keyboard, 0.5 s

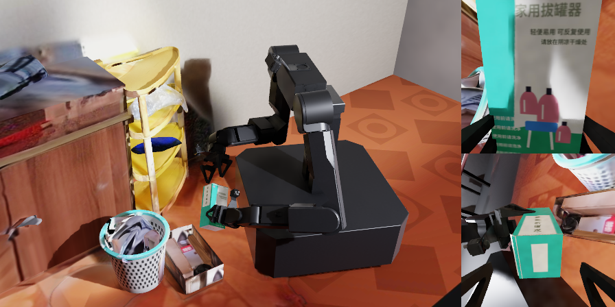R -63 1195 1578, -7 54 -84, -56 67 48, 99. L -58 1280 1444, -63 48 61, 75 58 32, 71. Base. Camera 1538, 0 56 83, 100 0 0

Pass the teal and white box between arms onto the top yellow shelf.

R> a5 r5 s3 j1 L> d3 s5 k1 x10
